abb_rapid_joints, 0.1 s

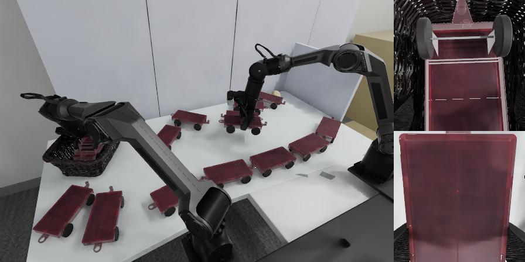R joints 35 123 -96 2 60 -26, 368 -37 85, 6 12 -99, 86 -51 -1, 74. L joints 33 144 -126 -29 62 69, 520 542 79, 46 -19 -87, -39 -92 0, 92. Camera -229 435 569, 74 -33 -58, -41 -91 0
T_ROB_R: MoveAbsJ [34.8,123.0,-96.0,2.4,60.3,-26.1], vmax, fine, tool0;
T_ROB_R: g_MoveTo 74.3;
T_ROB_L: MoveAbsJ [33.5,143.8,-126.2,-29.2,61.8,69.3], vmax, fine, tool0;
T_ROB_L: g_MoveTo 92.4;

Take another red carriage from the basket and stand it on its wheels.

T_ROB_R: MoveAbsJ [31.3,119.1,-92.5,1.6,60.1,-16.8], vmax, fine, tool0;
T_ROB_R: g_MoveTo 62.0;
T_ROB_L: g_MoveTo 91.6;
